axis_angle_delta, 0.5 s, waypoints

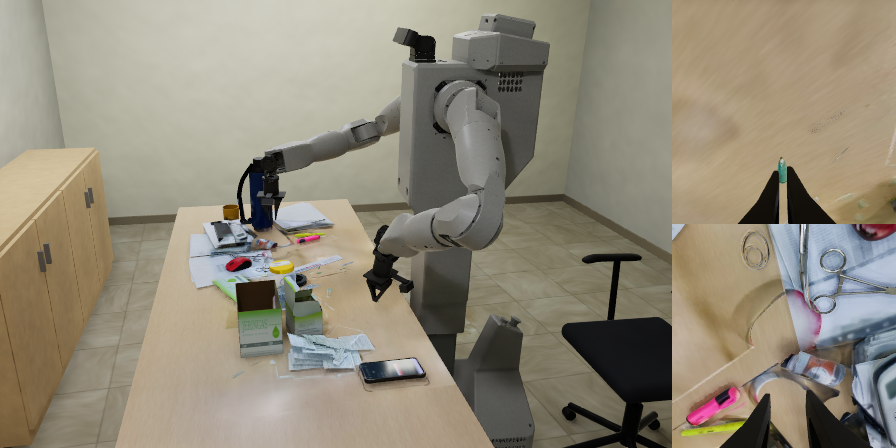R 552 -351 159, 0 0 -100, 99 -16 0, 22. L 253 177 67, 14 -15 -98, 66 75 -2, 5. Camera 574 1788 904, -12 -93 -34, -99 12 0

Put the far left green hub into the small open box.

right position: 0.0 0.0 0.0; gripper: 2.2
left position: 11.9 4.9 5.6; rotation: -0.02 0.00 1.00 32.8; gripper: 0.0
